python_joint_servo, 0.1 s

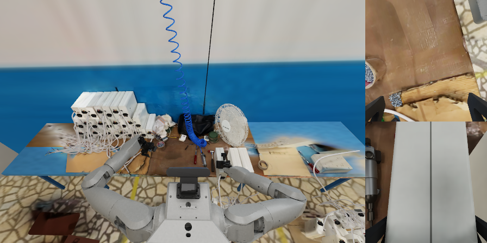R joints -43 -67 80 108 -95 -12 -41, 549 -318 148, 64 0 -77, -1 -100 0, 77. L joints 61 63 -75 -87 2 0 71, 607 340 248, 2 -28 -96, -94 32 -12, 89. Camera -122 2 1424, 69 3 -72, 1 -100 -3
right.servo_j([-0.752, -1.174, 1.389, 1.882, -1.658, -0.213, -0.715])
right.gripper.move(0.077)
left.servo_j([1.069, 1.095, -1.312, -1.510, 0.041, 0.008, 1.236])
left.gripper.move(0.089)

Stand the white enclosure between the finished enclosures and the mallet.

right.servo_j([-0.743, -1.169, 1.394, 1.872, -1.662, -0.219, -0.709])
right.gripper.move(0.037)
left.gripper.move(0.090)
